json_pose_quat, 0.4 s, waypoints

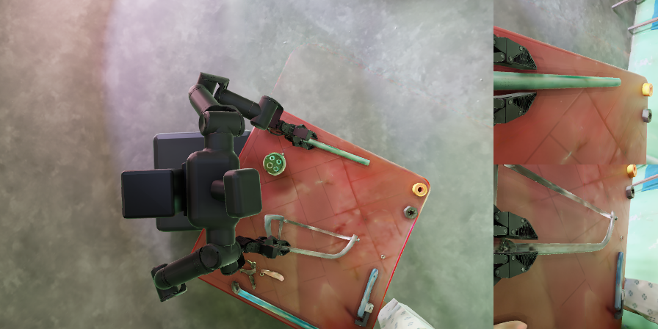R 261 -288 61, 77 -15 -62, -19 -98 0, 19. L 385 188 21, 70 -26 -67, -35 -94 0, 37. Camera 123 70 1993, -2 1 -100, 100 0 -2
{"right": {"position": [0.261, -0.288, 0.061], "rotation": [0.042, 0.896, -0.086, 0.434], "gripper": 0.019}, "left": {"position": [0.385, 0.188, 0.021], "rotation": [0.071, 0.898, -0.163, 0.403], "gripper": 0.037}}

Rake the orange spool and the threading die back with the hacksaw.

{"right": {"position": [0.263, -0.288, 0.065], "rotation": [0.042, 0.894, -0.086, 0.438], "gripper": 0.000}, "left": {"position": [0.384, 0.188, 0.019], "gripper": 0.038}}
